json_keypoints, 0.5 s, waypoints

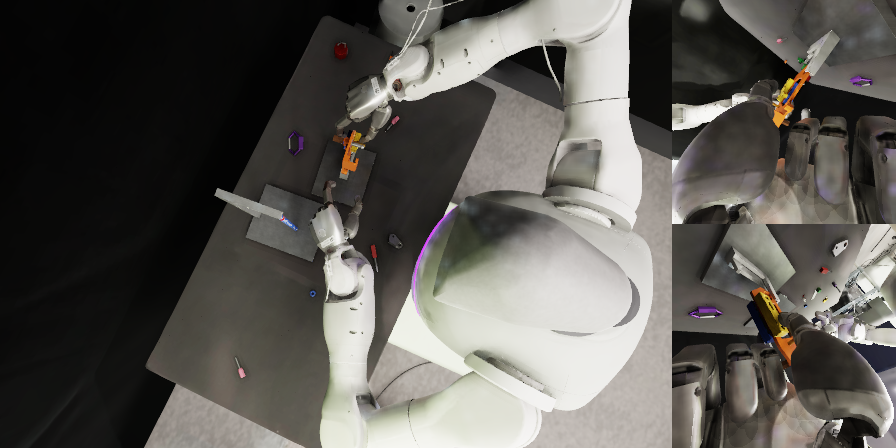R 443 -197 167, -4 50 -87, -99 -12 -2, 30, tips -53 -68 200, -51 -106 200, -29 -70 100, -9 -76 95, 8 -85 85. L 400 -51 153, 4 -80 -59, 99 -3 12, 58, tips -53 63 197, -51 132 197, -23 78 97, -4 79 90, 17 85 83. Camera 347 107 1089, 4 -9 -100, -90 -44 0
{"right": {"points": [447.7, -256.3, 270.7, 467.5, -193.8, 167.1, 417.9, -199.9, 166.0], "thumb": [-52.9, -67.5, 199.7], "index": [-50.8, -106.4, 199.7], "middle": [-29.2, -70.3, 100.1], "ring": [-9.1, -75.6, 95.2], "little": [8.5, -85.0, 84.8]}, "left": {"points": [394.8, 45.6, 224.3, 438.9, -52.2, 157.8, 361.1, -49.7, 148.7], "thumb": [-53.3, 63.2, 197.4], "index": [-51.1, 131.9, 197.3], "middle": [-23.5, 77.7, 97.1], "ring": [-3.7, 78.7, 90.5], "little": [16.5, 85.2, 83.2]}}

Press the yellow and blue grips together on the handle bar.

{"right": {"points": [447.2, -256.0, 264.7, 452.2, -195.2, 160.9, 432.3, -197.7, 160.4], "index": [-50.5, -105.6, 199.5]}, "left": {"points": [394.8, 45.7, 224.4, 440.1, -52.1, 158.0, 360.2, -49.6, 148.6], "thumb": [-52.9, 64.1, 197.3], "index": [-50.9, 131.6, 197.3]}}
